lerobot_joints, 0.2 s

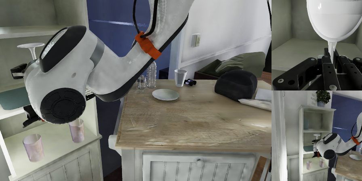R joints 15 13 22 -118 -121 116 134, 678 280 347, 97 -25 -2, 25 97 -4, 10. Camera 87 479 496, 61 -68 -40, -74 -67 0
{"j1.pos": 14.9, "j2.pos": 13.1, "j3.pos": 22.3, "j4.pos": -118.2, "j5.pos": -120.7, "j6.pos": 115.5, "j7.pos": 134.1, "grip.pos": 11}

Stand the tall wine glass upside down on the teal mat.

{"j1.pos": 13.2, "j2.pos": 19.2, "j3.pos": 20.6, "j4.pos": -110.0, "j5.pos": -125.4, "j6.pos": 118.6, "j7.pos": 135.4, "grip.pos": 0}
